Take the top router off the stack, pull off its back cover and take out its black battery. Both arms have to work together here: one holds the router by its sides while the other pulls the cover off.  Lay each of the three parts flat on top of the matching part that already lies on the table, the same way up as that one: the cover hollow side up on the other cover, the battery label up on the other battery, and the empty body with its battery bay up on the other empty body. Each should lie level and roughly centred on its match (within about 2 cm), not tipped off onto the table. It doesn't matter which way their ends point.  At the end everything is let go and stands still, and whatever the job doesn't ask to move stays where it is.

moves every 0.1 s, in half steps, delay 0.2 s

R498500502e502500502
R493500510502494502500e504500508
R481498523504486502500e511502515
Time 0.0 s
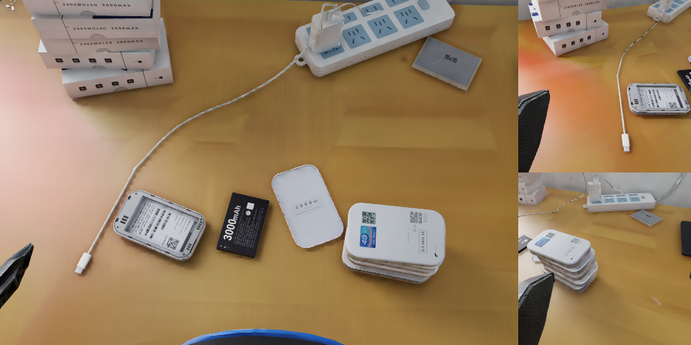C564 R571637280466527590594502535083e554645217 L434643302542530586591494458083e441651236

R470496538506478502500e517502525
R458494548508470504500e524502533
R449494555508464504500e528500539
R437492557506458504500e530498547
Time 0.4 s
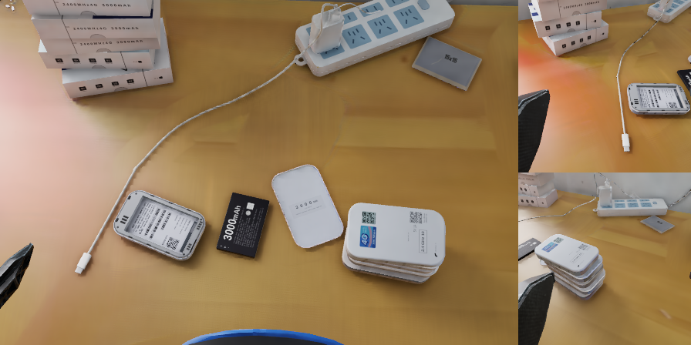C564 R568637285458524587590502543083e556645220 L434643302542530586591494458083e441651236

R425492558506454502500e531496553
R417494558504450500500e531494559
R411498555502448498500e531490561
R406502549500448496500e531484563
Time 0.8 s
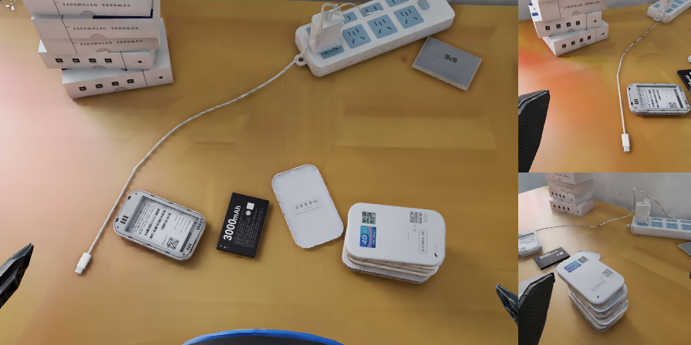C564 R557635295437521575577500564083e561645228 L434643302542530586591494458083e441651236

R406506541498448492500e527480563
R408510533495450488500e525474565
R413516526495452482500e525470563
R421526520493456480500e523466559
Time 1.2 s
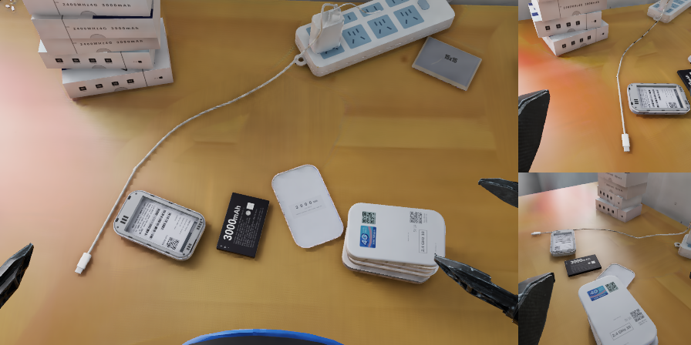C564 R541636303418524552553498585083e567642239 L434643302542530586591494458083e441651236

R433530515491460476500e519462557
R446536511491466474500e517460553
R462538508491472472500e514458547
R476540505491476470500e514456541
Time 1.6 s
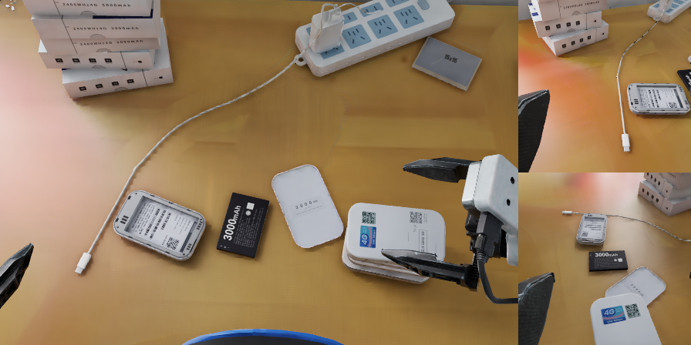C564 R528640307412538528529497596083e571636249 L434643302542530586591494458083e441651236

R488538507491482470500e512456537
R500534508493486472500e510458534
R510530509495490474500e507460528
R517524511497494476500e507464522
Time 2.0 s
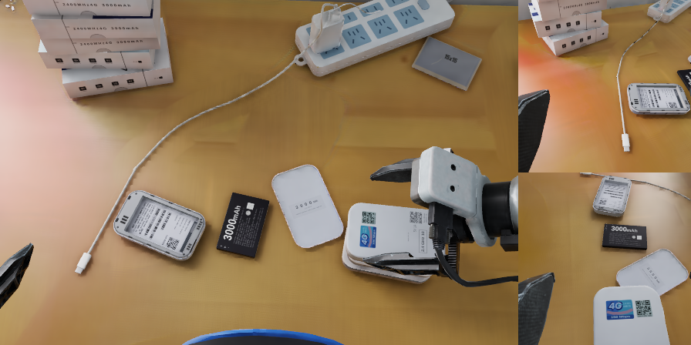C564 R525649307418556512515500599083e573628256 L434643302542530586591494458083e441651236

R519518511497496478500e505468518
R519512511499498482500e503474514
R515504511501500488500e503478512
R511496513504500494500e502486508
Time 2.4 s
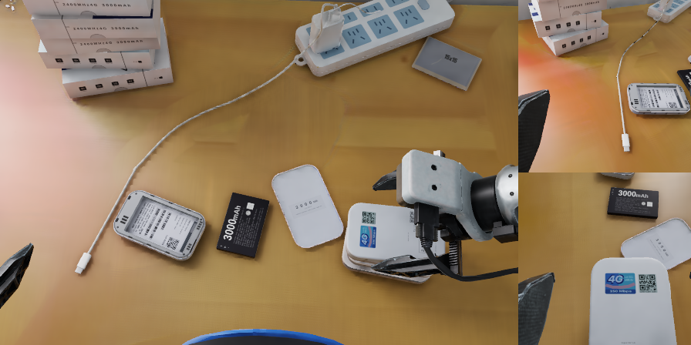C564 R528655307427568506510503599083e575623260 L434643302542530586591494458083e441651236

R503488514e500490506
R501484514506500502500
R499482514506500502500
R501480514508502502500
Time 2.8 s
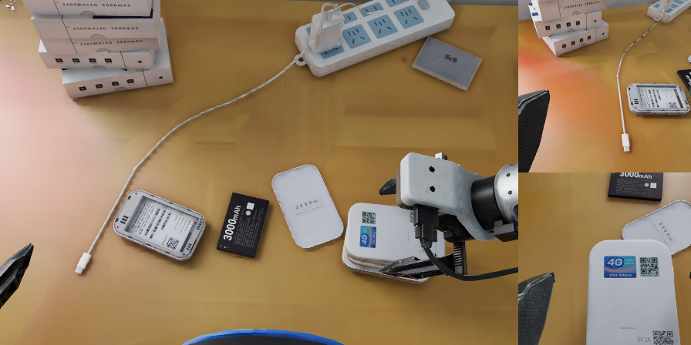C564 R530657307431572504510504599083e575621261 L434643302542530586591494458083e441651236

R499480514508502502500
R499480514508500502500
R499484512
R498490508
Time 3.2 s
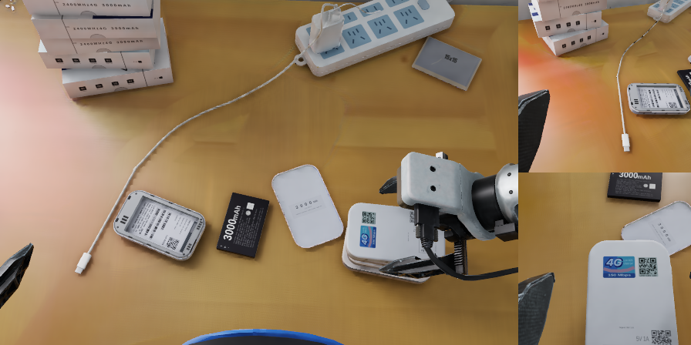C564 R530657307431572505510503599083e575621261 L434643302542530586591494458083e441651236

R500496504
hold
hold
hold
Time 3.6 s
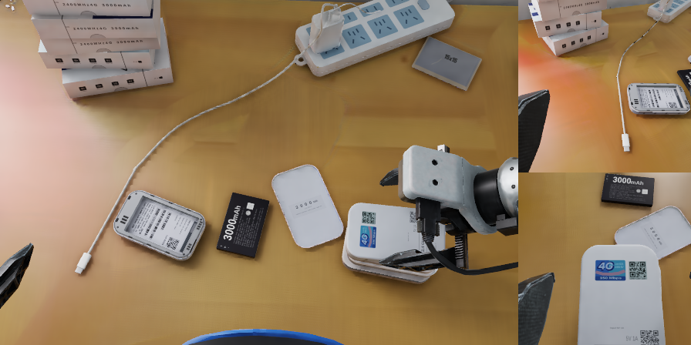C564 R530655309430571507510501599083e575620261 L434643302542530586591494458083e441651236

hold
R498508500
R496514502
R494518500
R496522498
R498522498
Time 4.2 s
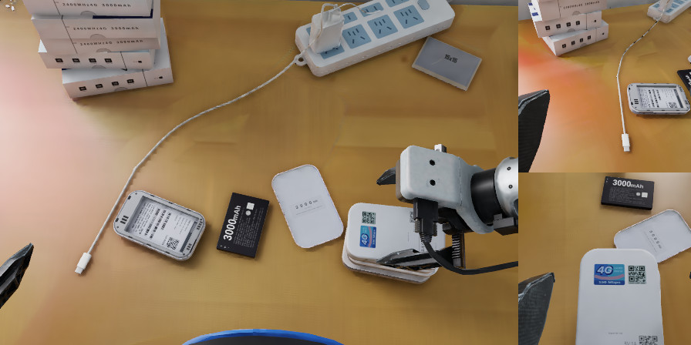C564 R529656309430571507510500600083e575621261 L434643302542530586591494458083e441651236

R498522498
R500520498
R500518496
R500518496
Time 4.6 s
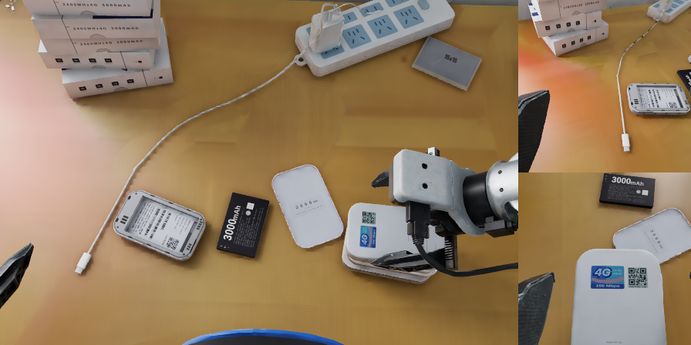C564 R528658310430571507510500600083e574622262 L434643302542530586591494458083e441651236

R498514496
R498514496
R500516496
R500518496
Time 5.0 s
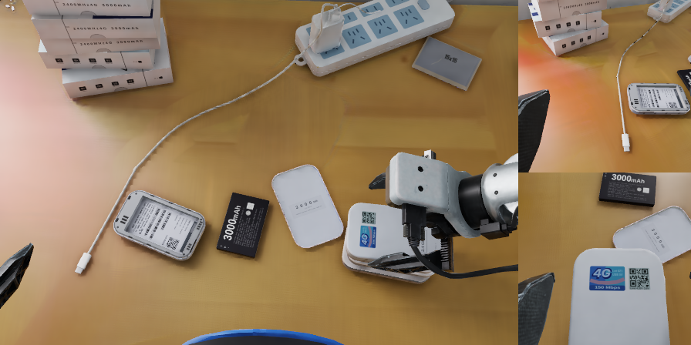C564 R527660310430571507510500600083e573623262 L434643302542530586591494458083e441651236

R500518496
R500518496
R500518496
R500518494
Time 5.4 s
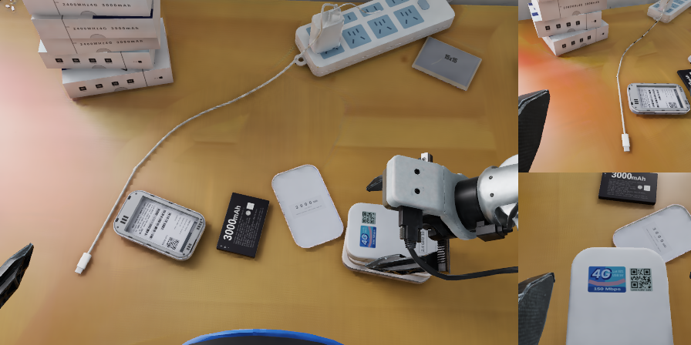C564 R527661310430571507510500600083e573624262 L434643302542530586591494458083e441651236

R500516494
R500512496
R500508496
R502508496
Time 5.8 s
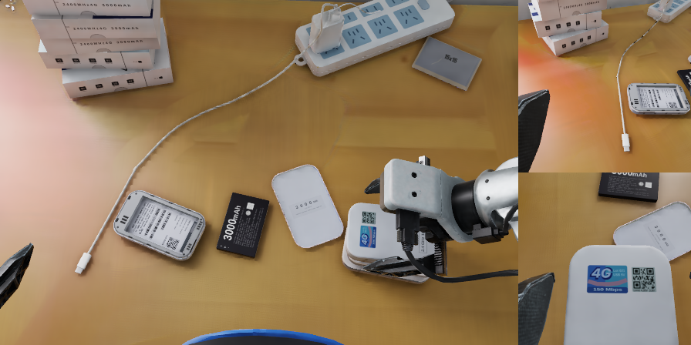C564 R527663310430571507510500600083e573625262 L434643302542530586591494458083e441651236

R500506496
R500506496
R500504496
R500504496
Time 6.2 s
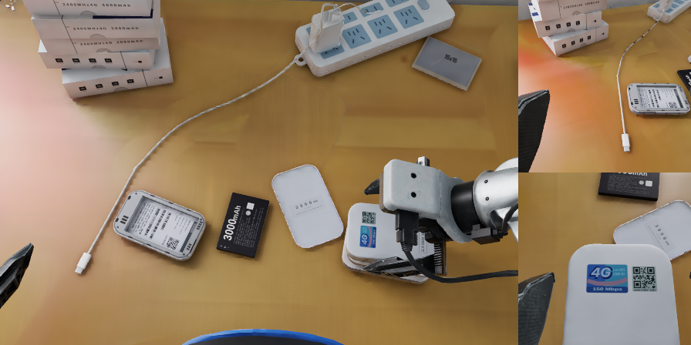C564 R527663310430571507510500600083e572625262 L434643302542530586591494458083e441651236

hold
hold
hold
hold
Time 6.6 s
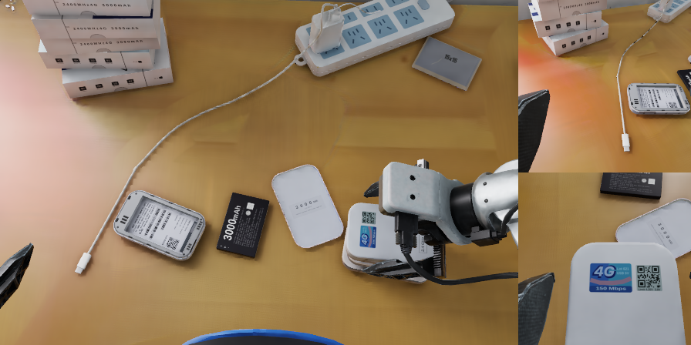C564 R527664309430571506510501600083e572625262 L434643302542530586591494458083e441651236

R500500500500500500468
R500500500500500500468
R502500500500502500480
R500500500500500500487
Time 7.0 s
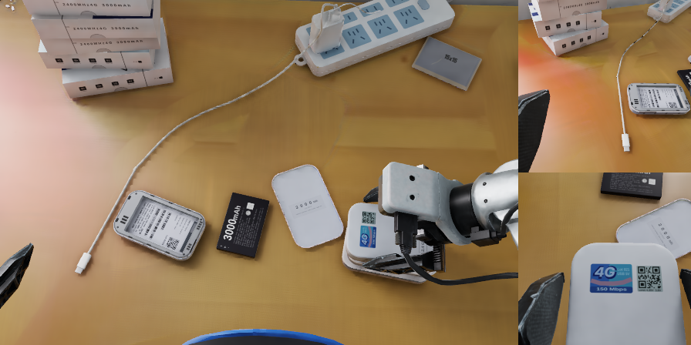C564 R527664309430571506510501600067e572625262 L434643302542530586591494458083e441651236

R500500500498500500487
R500500500498500500487
hold
hold
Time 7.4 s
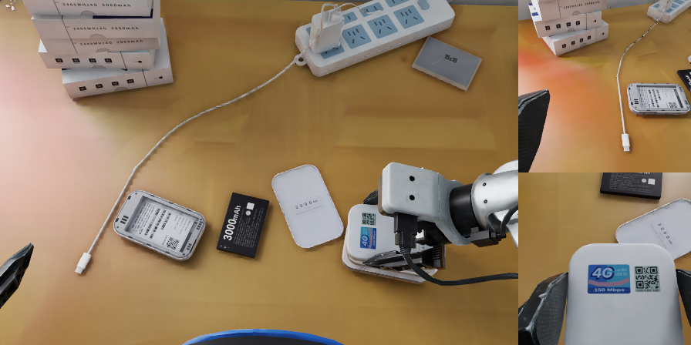C564 R527664309430571507510501600064e572625262 L434643302542530586591494458083e441651236

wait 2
R500474504498504504490
R500448506497506510490
R501436514491510524490
R497438520490514535490
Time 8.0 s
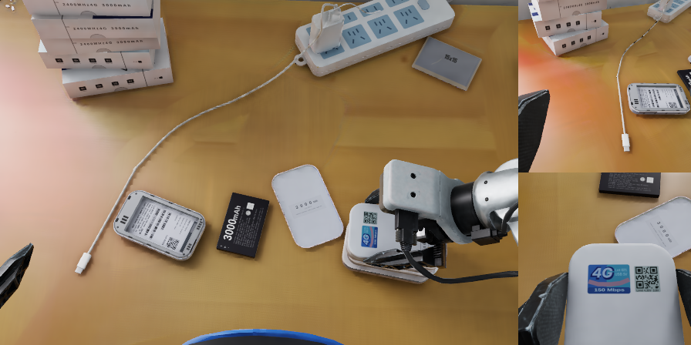C564 R527663309430571507512503599064e572625262 L434643302542530586591494458083e441651236

R499448526486518541490
R499452526486520541490
R501452526484520541490
R501450526484520541490
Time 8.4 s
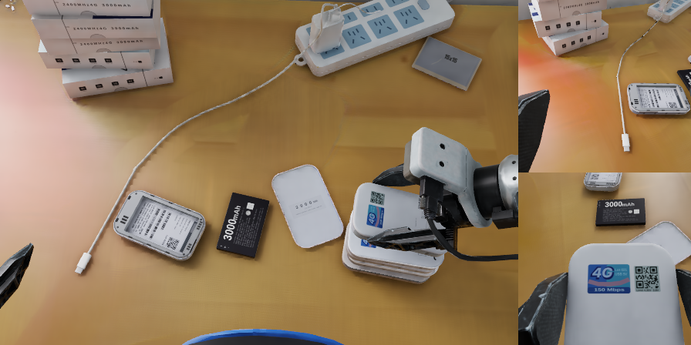C564 R527654312419558508520514597064e572624263 L434643302542530586591494458083e441651236

R499450526486518543490
R499452526486518543490
R497454524486518543490
R495454522486520541490
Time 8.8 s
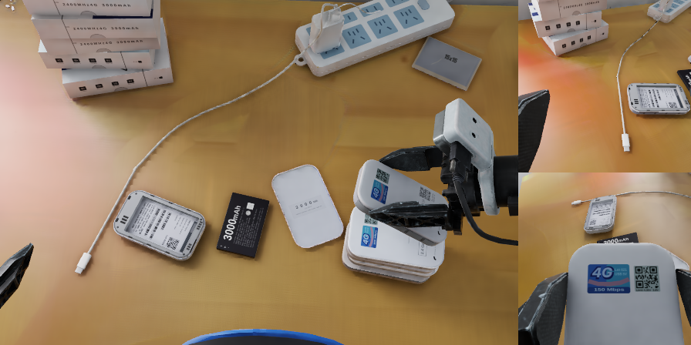C564 R527648316409539514526530592064e571625264 L434643302542530586591494458083e441651236

R489456521486520541490
R487460519484520541490
R481464517484518543490
R481466515484518543490
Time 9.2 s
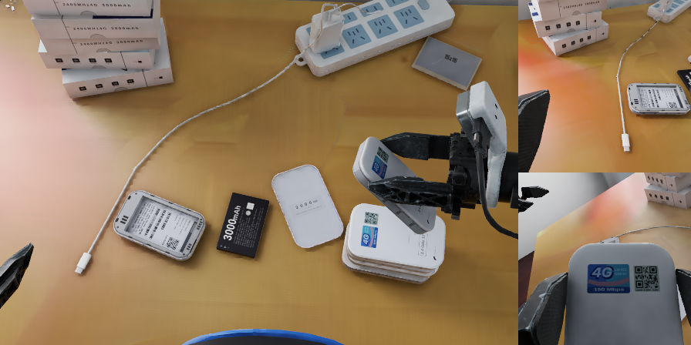C564 R526642320404519523529545584064e569628264 L434643302542530586591494458083e441651236

R475468513486518541490
R473468511488518539490
R478472507493512528490
R478474503495510526490e493516488
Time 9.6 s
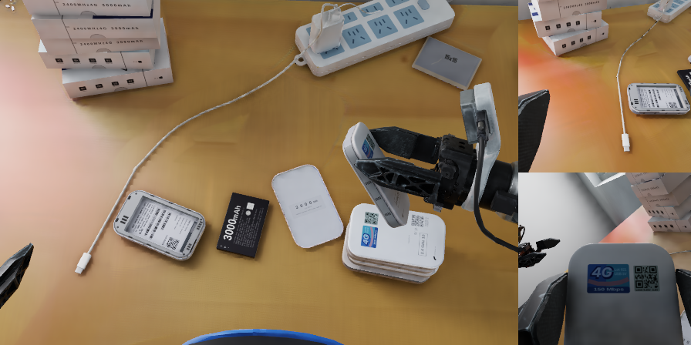C564 R522639323406500534526561575064e567632263 L434643302542530586591494458083e441651236

R472478503493510526490e489520487
R468480502493510528490
R466480502493510526490
R474480501495510524490
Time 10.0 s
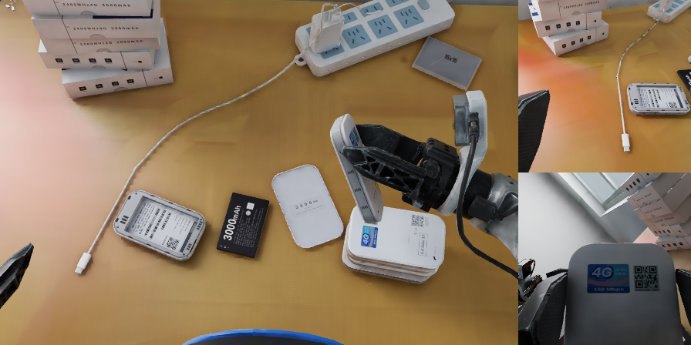C564 R518637324410488542522570568064e565636261 L434643302542530586591494458083e441651236

R472480499495510524490
R476482499497508520490
R478482499499508518490
R480484499499506516490
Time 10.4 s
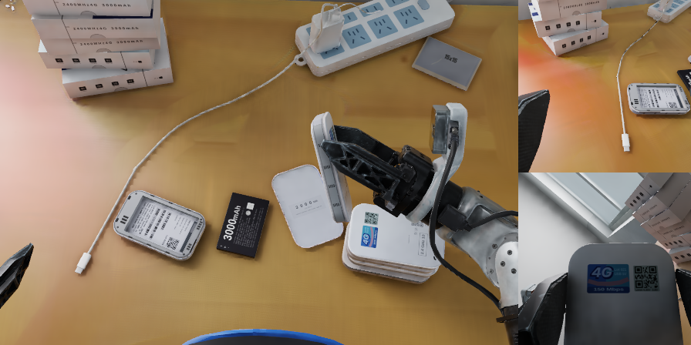C564 R513636325415479549517577562064e561641258 L434643302542530586591494458083e441651236

R480484499499506516490
R480484499499504516490
R482486497499504514490
R484488497499504512490
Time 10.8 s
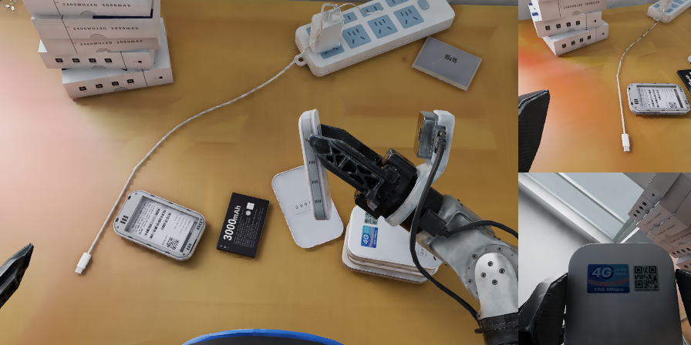C564 R510635326420474554513580559064e557644257 L434643302542530586591494458083e441651236

R486488495500504510490
R486486495500502510490
R486486495501502512490
R484488495501502512490
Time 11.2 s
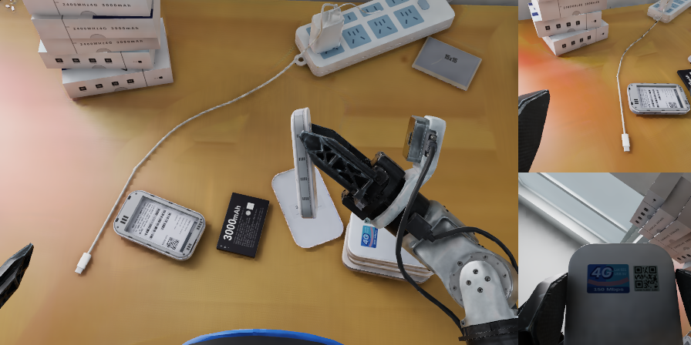C564 R508634326423471557510582556064e555646255 L434643302542530586591494458083e441651236

R484488495501502512490
R484488495500502510490
R482488495498502510490
R482488493498502510490
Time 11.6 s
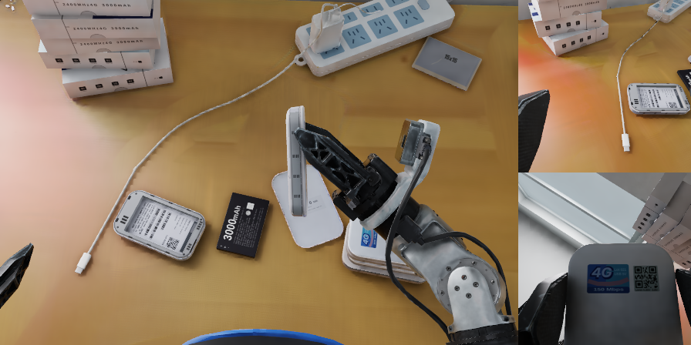C564 R507634326427468560508583555064e552648254 L434643302542530586591494458083e441651236

R480488493501500512490
R482488493501500512490
R482490493500500510490
R488492493
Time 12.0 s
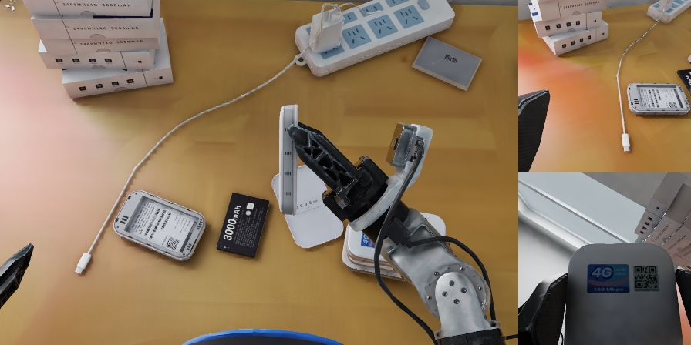C564 R505633327430465562505585553064e550649254 L434643302542530586591494458083e441651236

R488490493
R490490491
R490490491
R490490491
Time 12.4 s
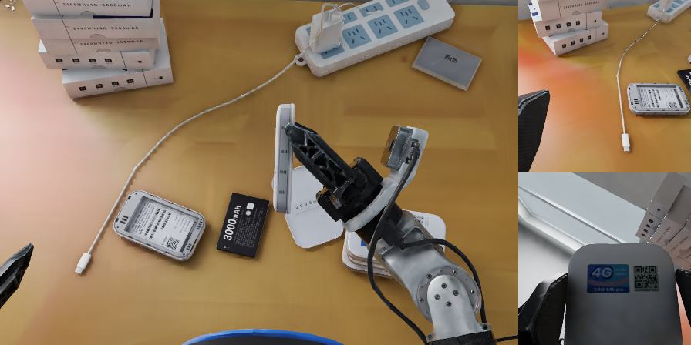C564 R504633327432464564504585552064e549650253 L434643302542530586591494458083e441651236

R490490491
R492492492
R496494496
R498498498
hold
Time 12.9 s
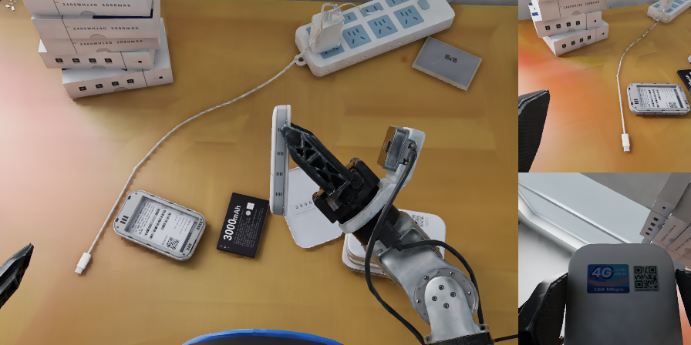C564 R503632326431463563502585553064e548650253 L434643302542530586591494458083e441651236

hold
hold
hold
L504502502500502498500e500500500
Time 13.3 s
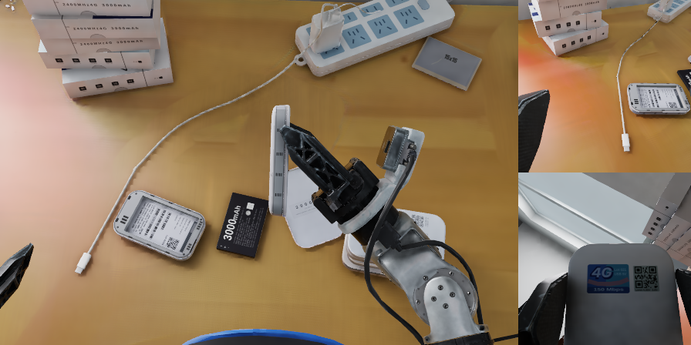C564 R503632326431462562502585553064e548650253 L434643302542530586591494458083e441651236

L518504509502506494500e504502502
L541508518503514486500e508504504
L565508527507524476500e512508505
L588506532508530466500e516510509
L604500533512532457500e521512511
L618494532511534449500e525512511
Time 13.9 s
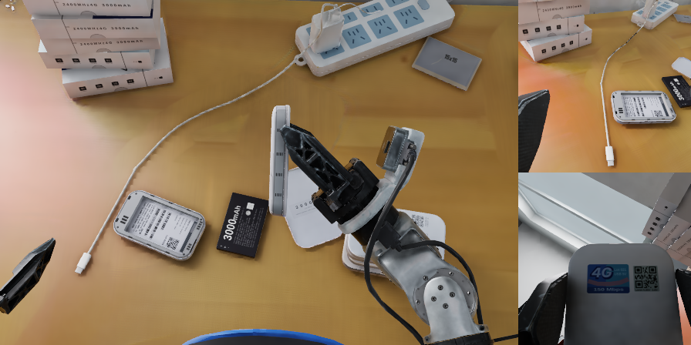C564 R503632326431462562502585553064e548650253 L441645305551525582586486451083e442652237

L626486530511534441500e527512511
L627478526507532434500e529512513
L625472522502530428500e531512512
L619466518496526424500e531510514
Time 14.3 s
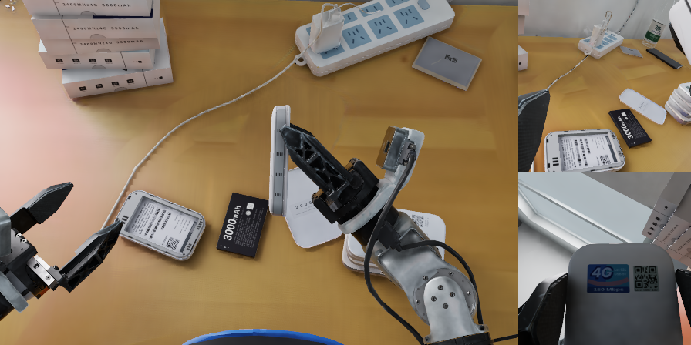C564 R503632326431462562502585553064e548650253 L460645311569503573569465436083e447654238

L611466517490524424500e533510512
L603468513482520427500e533508512
L593474511479520431500e531508510
L582478508475518437500e529506511
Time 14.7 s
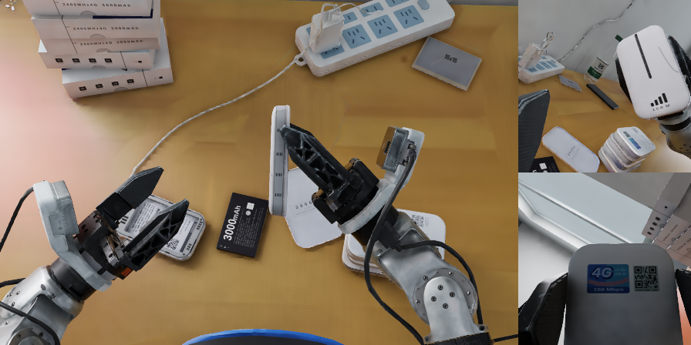C564 R503632326431463562502585553064e548650253 L479641314573475564539438432083e452656240

L573484508473516445500e527504511
L562486505476514455500e522504509
L548488504482512467500e516502509
L534488500489510479500e512502507
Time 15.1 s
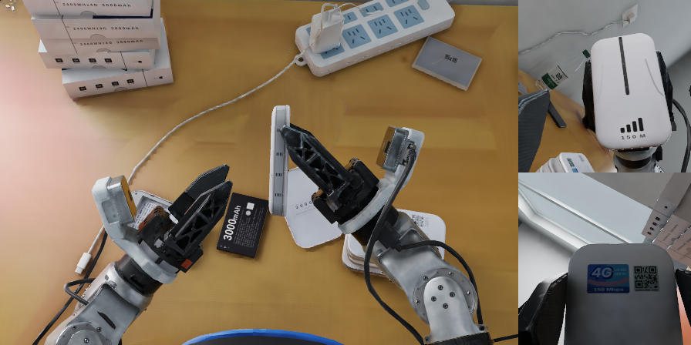C564 R503632326431463562502585553064e548650253 L492640316567462564510419442083e456657241

L520488501495506486500e508500506
L512488499500504492500
L510488500502504496500
L508488498
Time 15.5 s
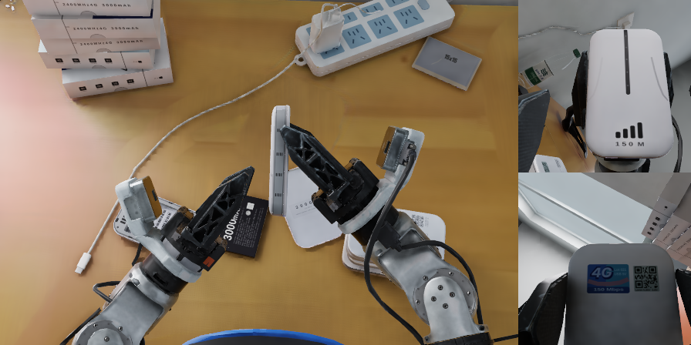C564 R503632326431463562502585553064e548650253 L496640317564460565499414448083e458657242

L508488498
L508488498
L506488498
L504490500
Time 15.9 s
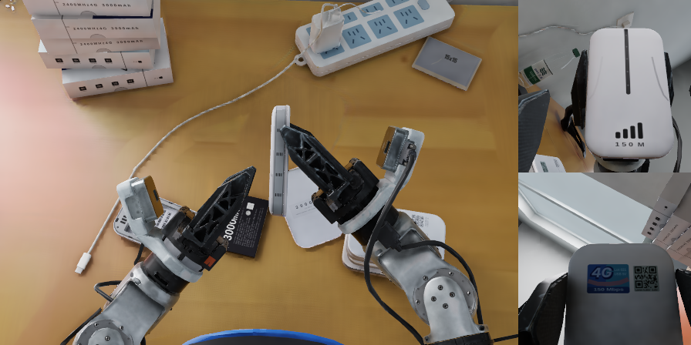C564 R503632326431463562502585553064e548650253 L496640317565460565499414448083e458657242

L502494500
hold
hold
hold
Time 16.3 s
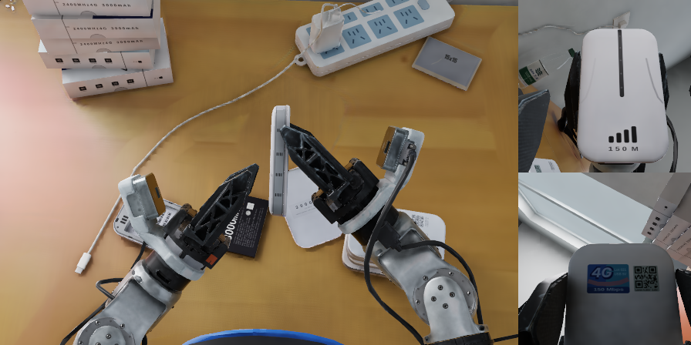C564 R503632326431463562502585553064e548650253 L497639317565459564498415447083e458657242

L512498499
L524494501502502500500
L528494501
L522498501
L518502501
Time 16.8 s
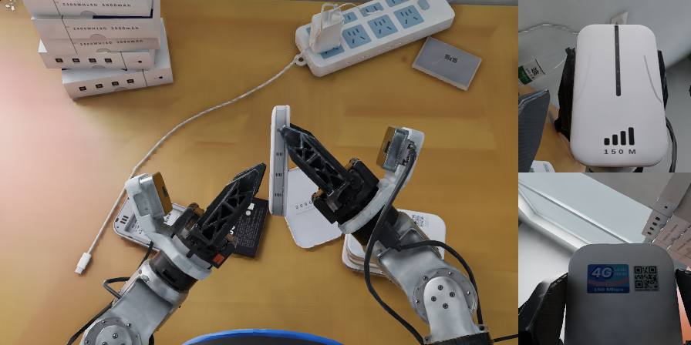C564 R503632326431463562502585553064e548650253 L499637317565457563496415447083e459657242

L516502501
L518502501
L518502501
L518502501
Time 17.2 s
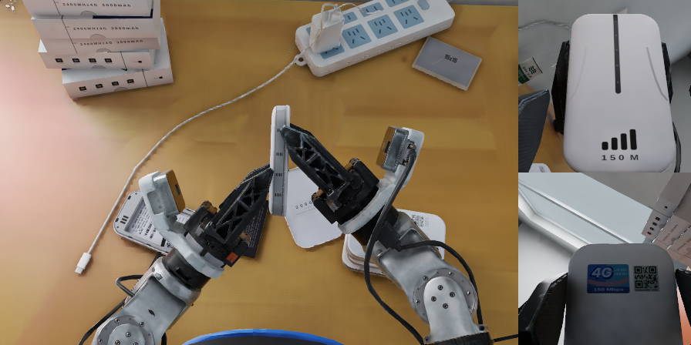C564 R503632326431463562502585553064e548650253 L502637317565457563496416447083e461658243

L516504501
L510504500
L506504500
L504504500
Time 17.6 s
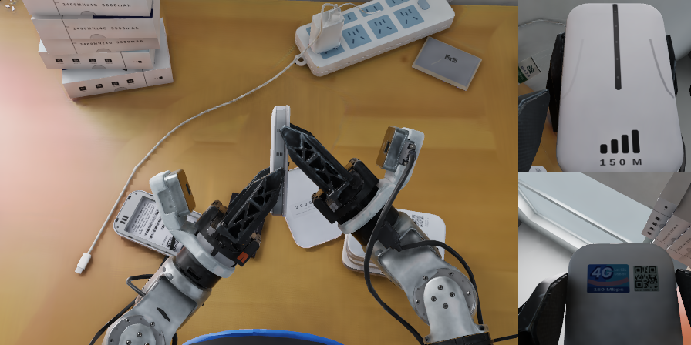C564 R503632326431463562502585553064e548650253 L505637317565457563496416446083e463658243

L502504500
hold
hold
hold
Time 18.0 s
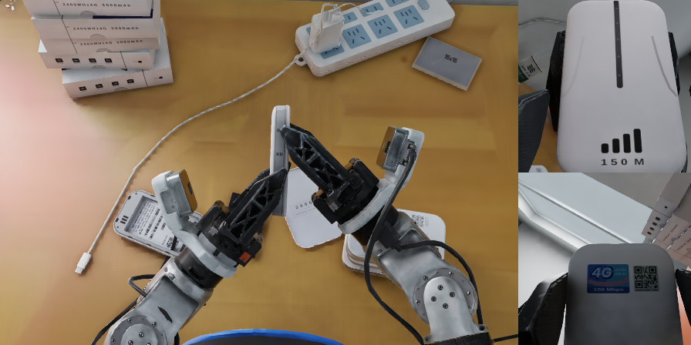C564 R503632326431463562502585553064e548650253 L505637317565458563497416446083e463658243

hold
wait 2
L500500500500502500467
L500500500500502500467
L500500500500502500479
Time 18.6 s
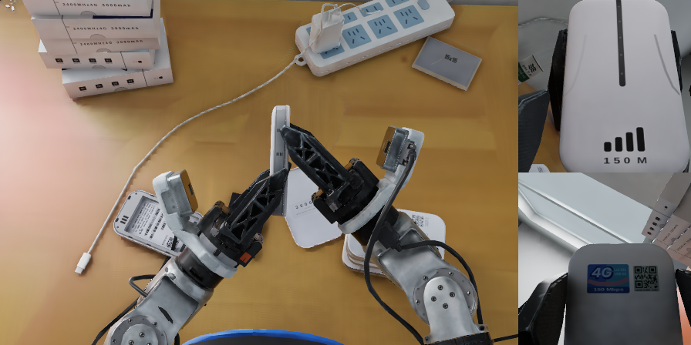C564 R503632326431463562502585553064e548650253 L505637317565458563497416447077e463658243

L500500500500502500486
L500500500500500500486
L500498500500500500486
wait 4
R500498500500500500517
R500500500500500500517
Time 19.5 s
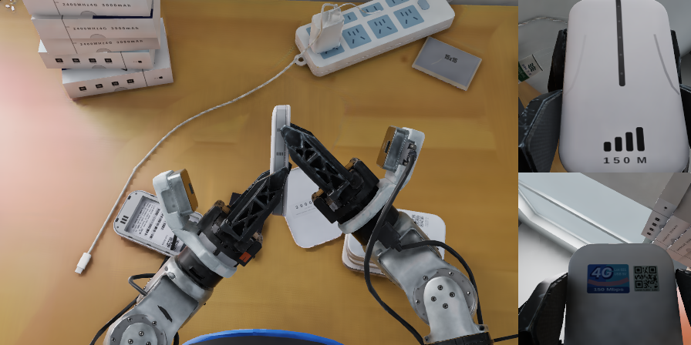C564 R503632326431463562502585553064e548650253 L505637317566458563497416446064e463658243

R500500500500500500513
hold
hold
hold
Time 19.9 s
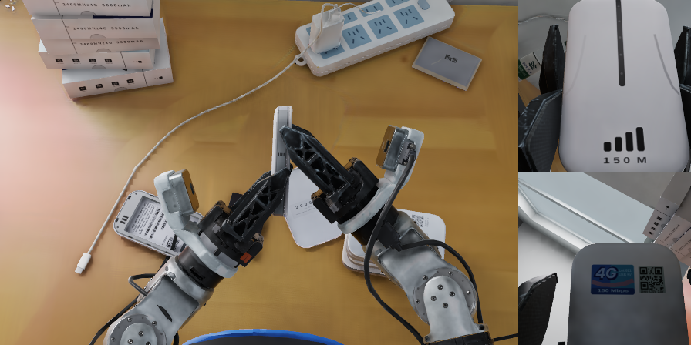C564 R503632326431462562501585553080e548650253 L506638317566459562497415447064e463658243

hold
R512502497500500498500 L496500498500502502490
R524502495 L492502498502504504490
R534504492500498496500 L490502498502504506490
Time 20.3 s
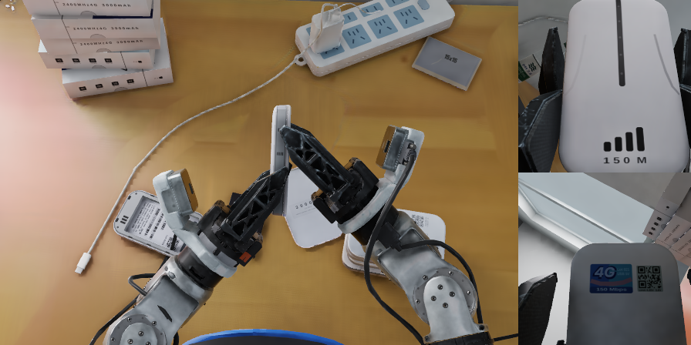C564 R503632326431462562502585553080e549650253 L505637317566458563497416447064e462658243

R532502492 L490500500502504504490
R530498491509492486500 L494502496509508514490
R525494489515486475500 L498502492517514525490
R525492489518484467500 L500508492520518533490
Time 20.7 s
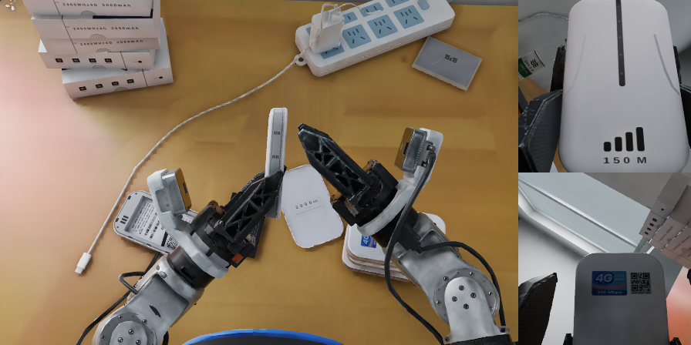C564 R508632325429464561504584554080e553648253 L504638316569460560499416445064e460657244

R522494491518484469500 L502510492520518535490
R522494493518484469500 L502510492518518535490
R522496493518484467500 L500510490520518535490
R522498491516484467500 L498510492520518535490
